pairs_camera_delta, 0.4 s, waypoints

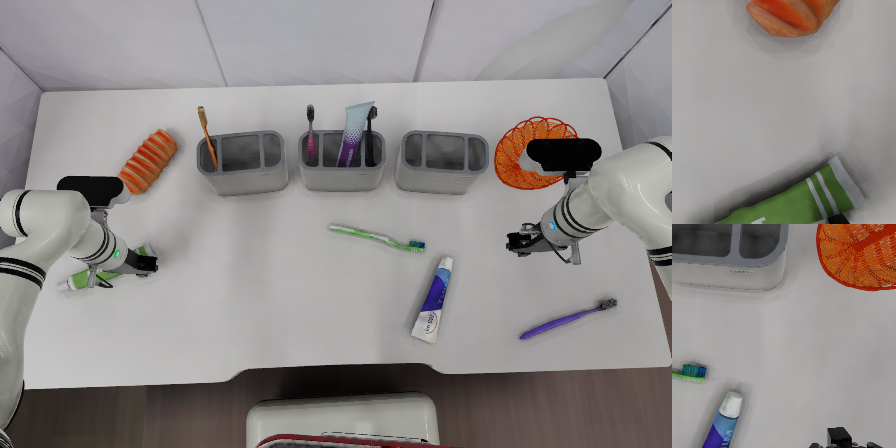R 310 44 790, -1 30 96, 100 -2 2, 0. L -355 87 877, -1 31 95, 100 0 1, 0. Camera 877, 1 -30 -95

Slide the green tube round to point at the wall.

R: position x=+0 y=+0 z=+0 | L: position x=-15 y=-48 z=+13 rotation rx=+4.4 ry=-1.3 rz=+0.7
